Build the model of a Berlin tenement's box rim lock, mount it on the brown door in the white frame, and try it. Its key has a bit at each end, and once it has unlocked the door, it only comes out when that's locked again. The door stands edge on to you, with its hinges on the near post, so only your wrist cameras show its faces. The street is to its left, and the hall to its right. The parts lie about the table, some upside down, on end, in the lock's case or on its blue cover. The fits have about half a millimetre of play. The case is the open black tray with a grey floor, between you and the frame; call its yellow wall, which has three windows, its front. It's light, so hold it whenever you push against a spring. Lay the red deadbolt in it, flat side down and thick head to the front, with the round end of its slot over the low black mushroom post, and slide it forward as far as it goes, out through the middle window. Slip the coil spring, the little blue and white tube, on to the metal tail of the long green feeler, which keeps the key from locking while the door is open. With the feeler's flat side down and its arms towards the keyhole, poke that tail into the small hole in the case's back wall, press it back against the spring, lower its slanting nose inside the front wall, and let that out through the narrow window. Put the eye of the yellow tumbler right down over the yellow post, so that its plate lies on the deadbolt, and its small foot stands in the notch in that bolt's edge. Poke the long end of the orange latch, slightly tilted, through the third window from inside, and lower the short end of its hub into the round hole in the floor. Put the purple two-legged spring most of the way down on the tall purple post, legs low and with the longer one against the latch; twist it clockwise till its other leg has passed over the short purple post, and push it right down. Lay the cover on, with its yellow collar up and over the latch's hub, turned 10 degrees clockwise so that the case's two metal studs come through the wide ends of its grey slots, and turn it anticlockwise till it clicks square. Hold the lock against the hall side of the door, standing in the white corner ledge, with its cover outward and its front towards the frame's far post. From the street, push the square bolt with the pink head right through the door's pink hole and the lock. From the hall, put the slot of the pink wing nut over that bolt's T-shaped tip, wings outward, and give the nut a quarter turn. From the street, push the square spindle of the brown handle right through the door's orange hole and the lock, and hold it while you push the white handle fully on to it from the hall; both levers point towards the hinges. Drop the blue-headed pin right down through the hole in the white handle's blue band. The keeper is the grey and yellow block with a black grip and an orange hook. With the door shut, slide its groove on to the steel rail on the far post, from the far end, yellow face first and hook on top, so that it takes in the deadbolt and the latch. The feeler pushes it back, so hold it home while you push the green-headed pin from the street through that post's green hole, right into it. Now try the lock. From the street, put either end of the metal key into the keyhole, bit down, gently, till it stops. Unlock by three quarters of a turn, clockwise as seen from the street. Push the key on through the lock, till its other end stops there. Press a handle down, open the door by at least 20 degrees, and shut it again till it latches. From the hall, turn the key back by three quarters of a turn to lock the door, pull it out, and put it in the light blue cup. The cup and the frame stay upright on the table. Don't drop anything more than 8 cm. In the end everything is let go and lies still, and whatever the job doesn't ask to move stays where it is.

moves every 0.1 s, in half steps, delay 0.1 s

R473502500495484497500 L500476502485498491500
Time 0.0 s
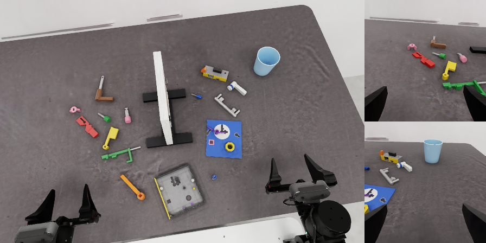C569 R572661282492526596599495510088 L425659261490525596599493512088

R446506499490468492500 L499454502469496485500
R413502497489448490477 L498430523457490476486
R396494495491438490477 L497430540445486470486
R386496487493432489463 L496446569438480468477
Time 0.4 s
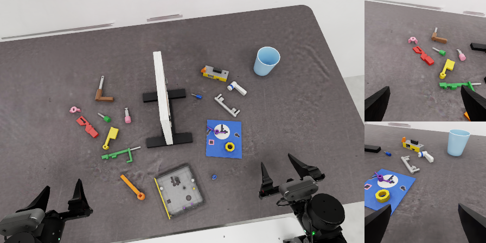C569 R561665281472536589594492533072 L425649265490547588597486518079

R384498479494430491474 L494462586437478468484
R386502471494428493464 L492496595438476472478
R387504466497428495476 L490514595442476475486
R391506457497428497468 L490540593445474478487
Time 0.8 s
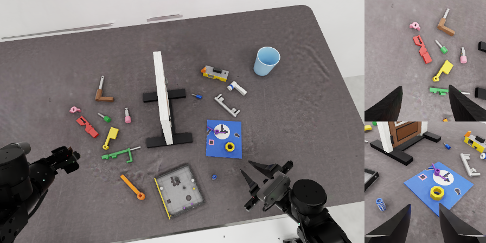C569 R540668275439547564570492571026 L424643283493579561590479538050

R393508452498430499479 L491554589448474480493
R402512444497430503492 L490572577449474484500
R409516438497432505500 L490584568451474485500
R425516440497442505500 L491596554454476489500
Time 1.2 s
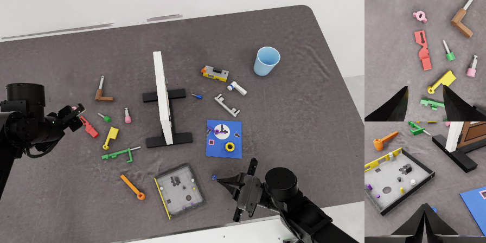C569 R522673265419551529531496595000 L423653302496595532580485557040

R440514449498452507500 L490598544456476490500
R461520468499468506500 L491590529461480493500
R477526483501482506500 L492584516468484496500
R490514494503492503500 L496568501479490497500
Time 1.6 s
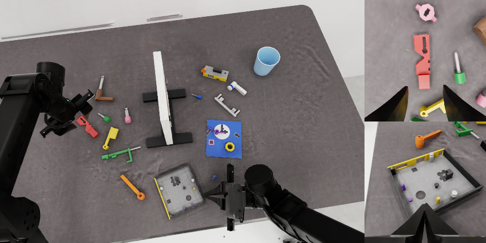C569 R513678256414551505506500600000 L421671312499600508571496570040

R494500499503496503500 L497556495489494499500
R496494499 L497532495
R496496499 L496518499
R498496499 L497510497
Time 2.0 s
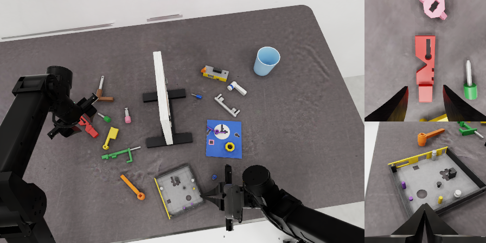C569 R513680256414550504504498600000 L421678312500600502569499572040

R498496499 L497510495
L497508495
L497506497
L499504496
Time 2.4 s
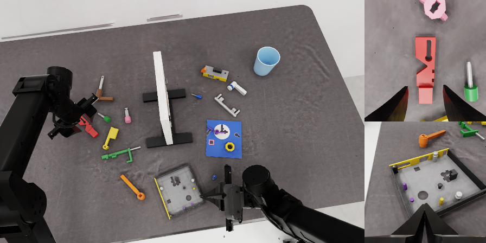C569 R512679256413549503503499600000 L421679312500600502569499572040

L500502498
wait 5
R499508504 L499516502
R498516509499500502500 L497530503
R501518506498502500500 L499532504
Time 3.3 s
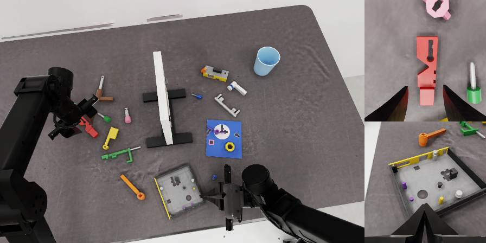C569 R513681256413550503503500600000 L421681311500600500569500572040

R506516501499502496500 L499526504
R512522497496504491500 L499516504
R517530496495506487500 L499512502
R517530496495506487500 L499506502
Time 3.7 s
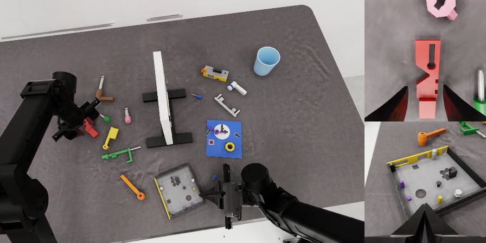C569 R512681257412548502502500600000 L421686312500600500569500572040

R516526496495506489500 L499504502
R516526496493506489500 L499502502502502501460
R516526496493506489500 L499502502502502501460
R516526496493508487500 L499500502502500500474
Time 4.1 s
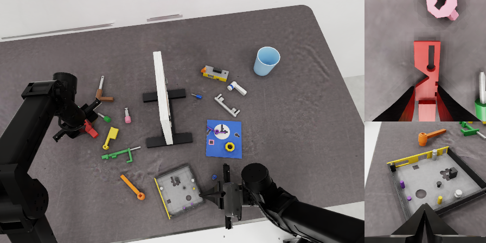C569 R512681257412548502502499600000 L421686312499600500569500572025

R516526496495508487500 L499498502502500500477
R516526496495508487500 L499498502502502500477
R516526496493506487500 L499498502502502500477
R516526496493506489500
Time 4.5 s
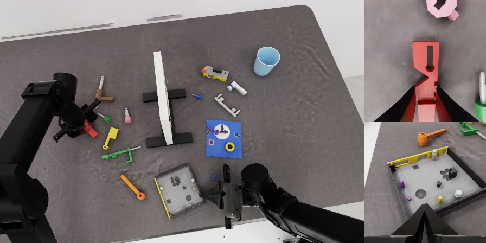C569 R512681257412548502502499600000 L421686312499600501569500572023

R516526496493506489500
R516526496495506489500
R516526496493508487500
R516524496493508487500
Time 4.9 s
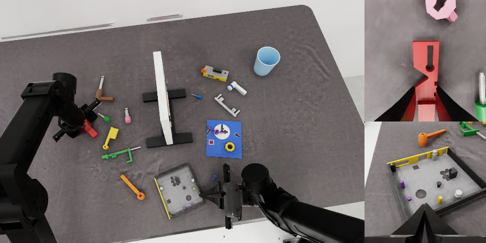C569 R512681257412548502502499600000 L420686312500600501569500572023

R516526496493508487500
R516526496493506487500
R516526496495506487500
R516526496495506487500 L503472497
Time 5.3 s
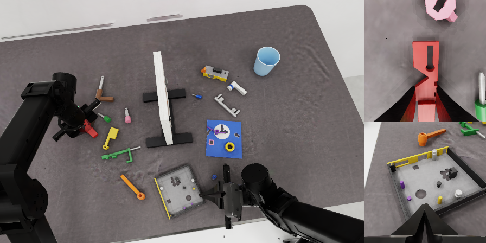C569 R512681257412548502502499600000 L420686312500600501569499572023

R516526496495506489500 L505446497
R516526496495506489500 L540438480498524500490
R516524496495506487500 L577448460496546501490
R516526496493506487500 L603460444496562501490
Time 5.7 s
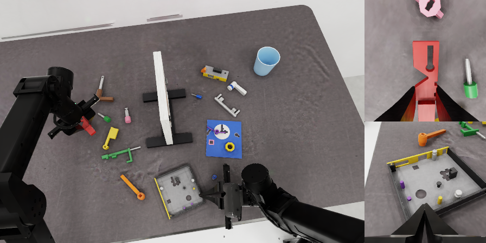C569 R512681257412548502502499600000 L424678311499600503575499566023

R516526496493506487500 L602464438498566500490
R514524497495506489500 L591466434498566500490
R516526496495506489500 L588470429498568500490
R516526496495506489500 L584474422498570500490
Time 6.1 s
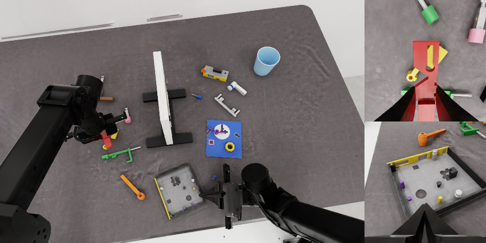C569 R512681257412548502502500600000 L441671301500600502594500535023

R516524496495506487500 L578474415498572500490
R516526496495506487500 L573478410500574500490
R516526496493506487500 L568480407500576500490
R514526497495506489500 L568490407500580500490
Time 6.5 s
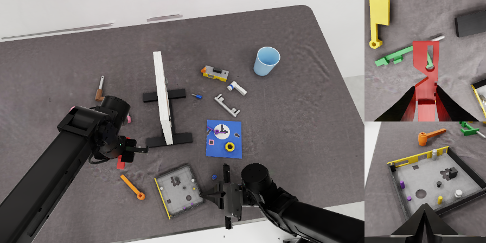C569 R512681257412548502502499600000 L458666282500600501599500483023

R516526496495506489500 L570498409500584500490
R516524496495506489500 L582514424500586500490
R516526496493508487500 L593526442500586500490
R516526496493506487500 L598542470500574500490
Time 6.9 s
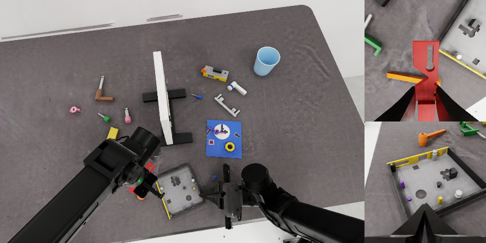C569 R512681257412548502502499600000 L473667266500600501576500435023

R516526496493506487500 L599554486500562498490
R516526496495506487500 L587554493500548498490
R516526496495506487500 L576546490500540498490
R516526496495506489500 L546544493500524498490
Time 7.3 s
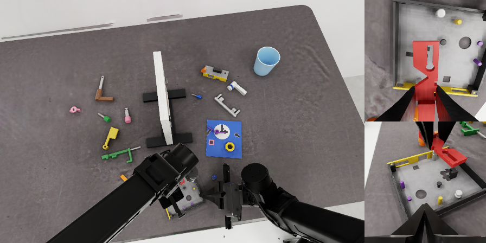C569 R512681257412548502502500600000 L490676262500600501546501411023

R516526496495508489500 L524544496500512498490
R516524496495508489500 L510528498
R516526496493506487500 L507512496
R516526496493506487500 L505502497
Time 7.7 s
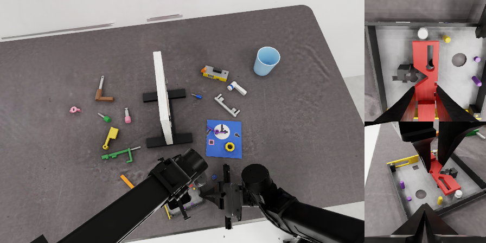C569 R512681257412548502502499600000 L494683262501600501539501408024

R516526496493506487500 L503502495
R516526496493506487500 L503502495
R516526496493506487500 L503502495
R516526496495506487500 L503502495
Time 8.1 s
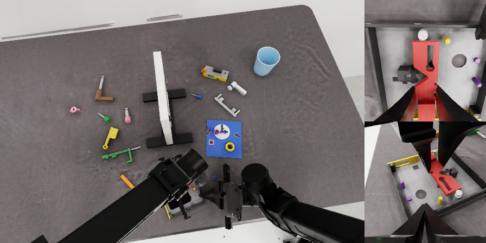C569 R512681257412548502502500600000 L494683262501600502539501408024

R516526496495506487500 L501502496
R516526496495506489500
R516526496495506489500
R516524496495506487500
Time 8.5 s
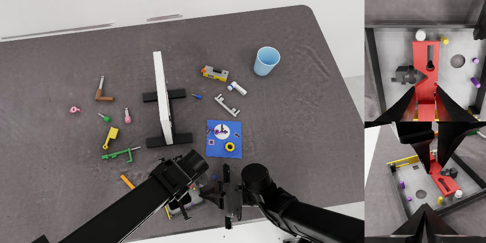C569 R512681257412548502502499600000 L494683261501600501538501408024

R516524496495506487500
R516526496495506487500
R516526496495506489500
R516526496495506489500
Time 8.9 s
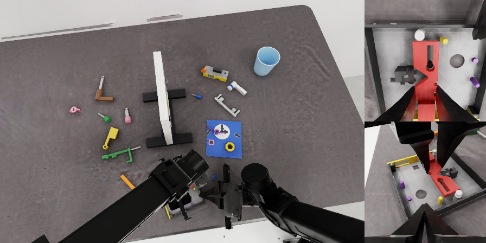C569 R512681256412548502502499600000 L494683261501600501538501408024

R514524497495506489500 L502502500498502499490
R516526496493506487500 L502502500
R516526496493506487500 L502502501
R516526496493506489500
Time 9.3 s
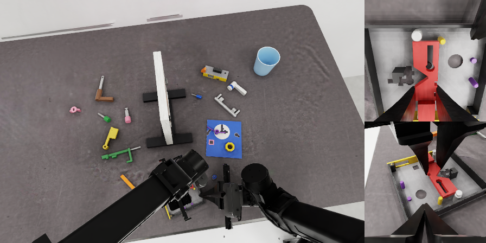C569 R512681256412548502502499600000 L495683261501600500538499407024

R516526496495506489500
R516524496495508487500
R516526496495508487500
R516526496493506487500
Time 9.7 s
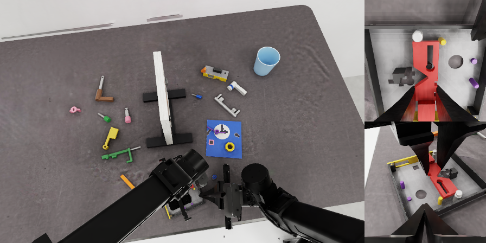C569 R512681256412548502502499600000 L495683261501600500538499407024

R516524496493506489500
R516526496493506489500
R514526497493506489500
R516524496493506487500
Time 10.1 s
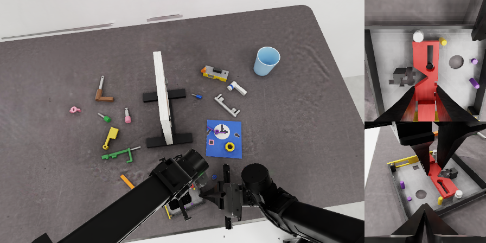C569 R512681256412548502502499600000 L495683261501600500538499407024

R516524498495508487500
R516526496495508487500
R514526499495506489500
R514526499493506489500
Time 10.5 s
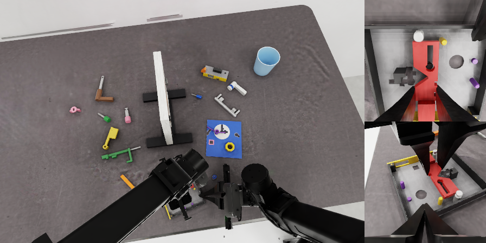C569 R512682256412548502502499600000 L495683261502600500538499407024

R516524498495508487500
R516524498495508487500
R516526498495508487500
R516526498495506489500
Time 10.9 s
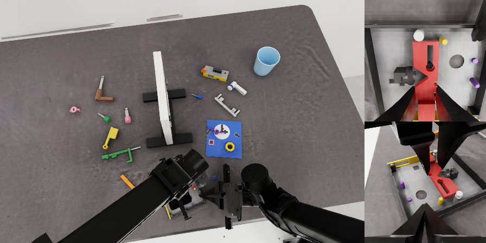C569 R512682256412548502502499600000 L495683261502600500538499407024

R516524498495506489500
R514524499495508489500
R516526498495508487500
R516524498495508487500 L500504500498500500490
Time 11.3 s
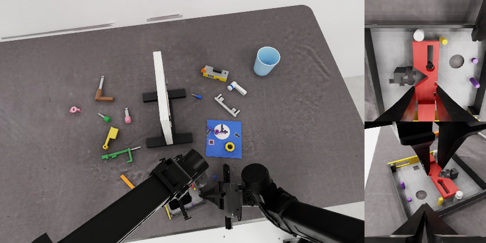C569 R512682256412548502502499600000 L495683261502600500538499407024

R516526498493508487500 L500508500
R514526499493506489500 L500512500
R514524499493506489500 L500512500
R516524498495508487500 L500508500
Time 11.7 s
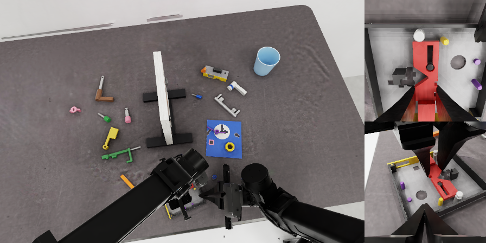C569 R512682256412548502502500600000 L495685261501600499538499407024

R516526498495508487500
R516526498495508489500
R514524499495508489500
R514524499495508487500
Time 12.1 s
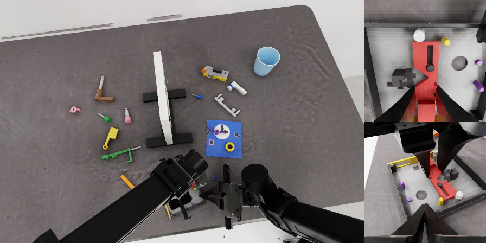C569 R512682256412548502502499600000 L495685261501600499538499407024

R516524498493506487500
R516526498493506487500
R516524498495506489500
R514524499495508489500
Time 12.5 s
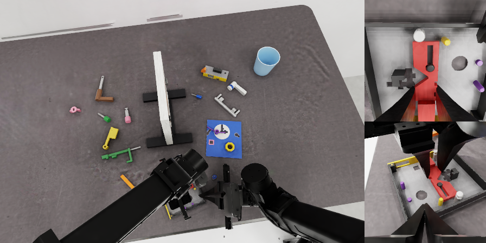C569 R512682256412548502502500600000 L495686261501600499538499407024

R514524499495508489500
R514524499495508489500
R514524499495506489500
R514524499495506489500
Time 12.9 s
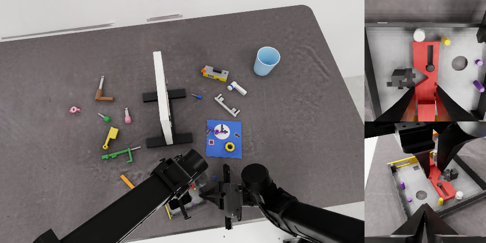C569 R512682256412548502502500600000 L495686261501600499538498407024

R516524498495506489500 L498500499
R516524498495506489500 L495500497
R516524498495506489500 L490498494
R516524498495508487500 L484498494
R514524499495508487500 L484500494
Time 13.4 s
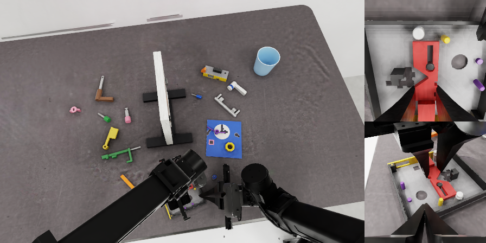C569 R512682256412548502502499600000 L494686261502600499538499407024

R514526499495508489500 L486500493
R514524499493506489500 L484500494
R514524499493506489500 L484500494
R516524498493508487500 L480500493
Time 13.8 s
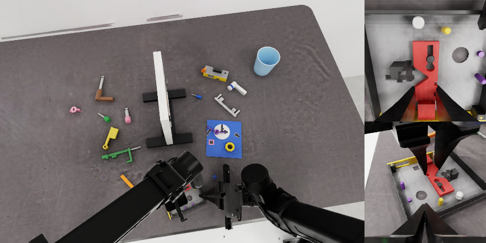C569 R512682256412548502502499600000 L492686260503600500538499407024

R516524498495508489500 L477500491
R516526498495508489500 L479500491
R516524498495508489500 L486500493
R514524499495508487500 L488500495
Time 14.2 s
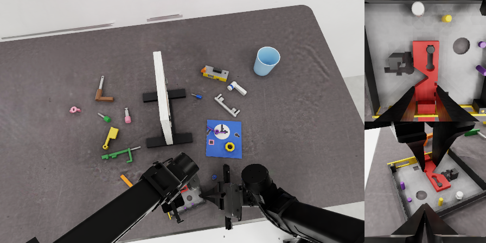C569 R512682256412548502502499600000 L490686259503600500537498407024

R514524499493508487500 L489498497
R516526498493506487500 L489500497
R516524498493506489500 L490500494
R516524498495506489500 L491500496
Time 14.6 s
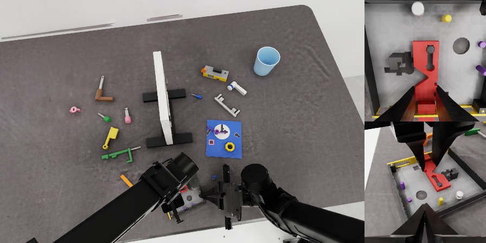C569 R512682256412548502502500600000 L490686259504600500537498407024

R516524498495508489500 L491500496
R516524498495508489500 L493500496
R516526500495508487500 L493500498
R516526500495508487500 L493500498
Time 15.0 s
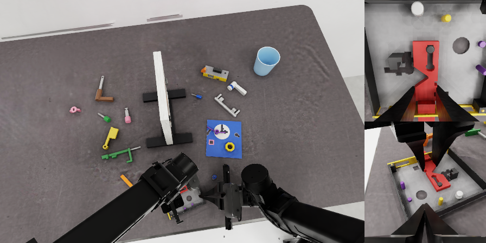C569 R512682256412548501501500600000 L490686259503600499537498407024

R516526500495508487500 L493500498
R516526500495508487500 L494500499
R516526500495508487500 L496500499
R516526500495508487500
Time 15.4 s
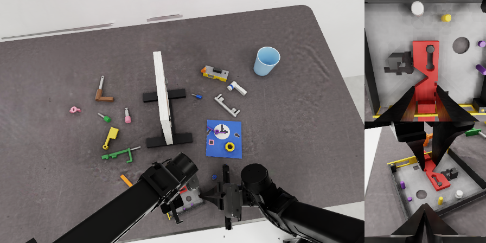C569 R512681256412548501501500600000 L490686259503600499538498407024

R517526502495508487500
R517526502495508487500 L498500500500502500490
R517526502497508488500 L500500500498500500490
R517526502497510488500 L502500500498500499514
